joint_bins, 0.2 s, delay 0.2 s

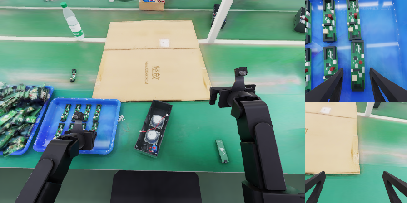R joints 5 9 -2 -111 -3 1 50, 527 -257 162, 84 -5 -55, 1 -99 11, 99. L joints -22 -21 -1 106 19 2 -51, 387 292 25, 53 -4 -85, -8 -100 -1, 46. Torso joints 32. Base. Camera 219 25 598, 50 0 -87, 0 -100 0

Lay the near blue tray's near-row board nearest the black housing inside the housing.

128 128 128 128 128 128 128 253 129 128 127 126 127 128 130 120 128 128 128 128
